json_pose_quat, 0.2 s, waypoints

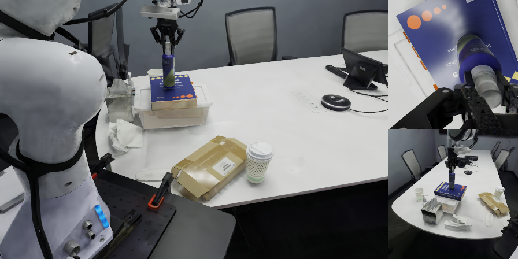R 705 139 325, 0 1 -100, -10 99 1, 28. Camera -231 -366 674, 76 32 -57, 39 -92 0
{"arm": {"position": [0.705, 0.139, 0.325], "rotation": [0.002, -0.051, 0.999, 0.007], "gripper": 0.028}}

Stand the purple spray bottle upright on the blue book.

{"arm": {"position": [0.710, 0.141, 0.318], "rotation": [0.000, -0.044, 0.999, 0.001], "gripper": 0.000}}
